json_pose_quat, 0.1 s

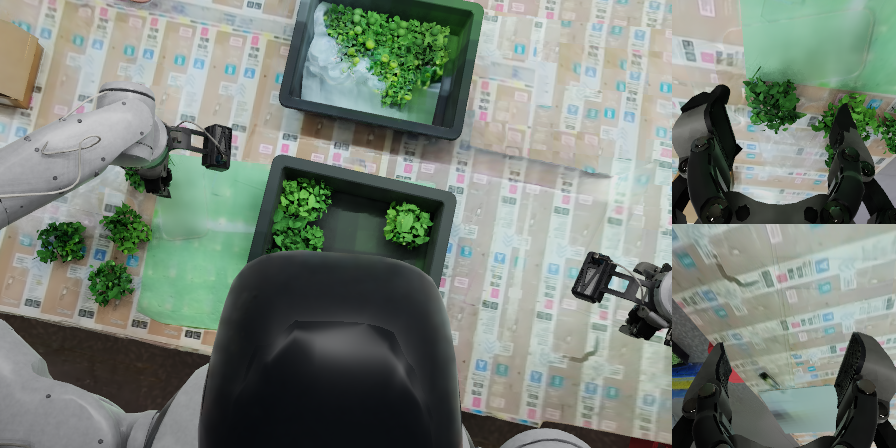R 247 -459 162, 0 0 -100, 94 -34 0, 90. L 386 303 109, 0 0 -100, -100 -9 0, 76. Camera 136 -7 1276, 16 2 -99, 11 -99 0
{"right": {"position": [0.247, -0.459, 0.162], "rotation": [0.001, 0.818, 0.575, 0.000], "gripper": 0.090}, "left": {"position": [0.386, 0.303, 0.109], "rotation": [0.000, -0.737, 0.676, -0.001], "gripper": 0.076}}

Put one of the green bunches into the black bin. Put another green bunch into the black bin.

{"left": {"position": [0.399, 0.348, 0.094], "rotation": [0.000, -0.752, 0.659, -0.001]}}
